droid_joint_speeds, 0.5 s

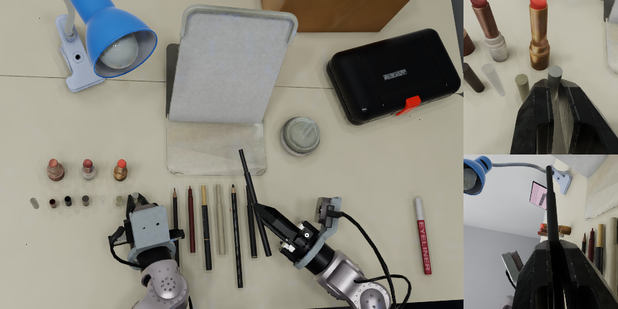R joints -10 -19 2 -1 90 42 10, 301 -29 87, 64 77 -3, 19 -20 -96, 8. L joints -12 22 -25 -17 -38 26 50, 321 158 33, 88 25 -41, 27 -96 -2, 9. Camera 142 206 874, 29 -23 -93, -2 -97 23

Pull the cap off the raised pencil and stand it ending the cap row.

[0.01, 0.02, 0.00, 0.00, 0.03, -0.01, -0.02, 1.00, 0.01, 0.00, 0.01, 0.02, 0.00, -0.03, -0.03, 0.71]
